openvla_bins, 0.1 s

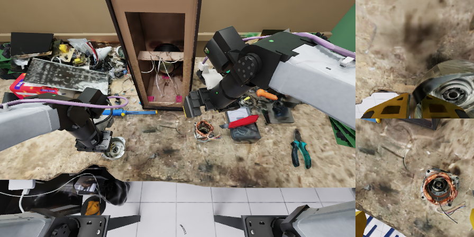R 82 -27 456, -29 31 91, 92 -17 35, 92. L -261 105 521, -5 52 85, 100 4 4, 7. Camera 556, 0 -53 -85

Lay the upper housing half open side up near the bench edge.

129 129 133 121 137 130 254 128 129 130 127 128 128 0
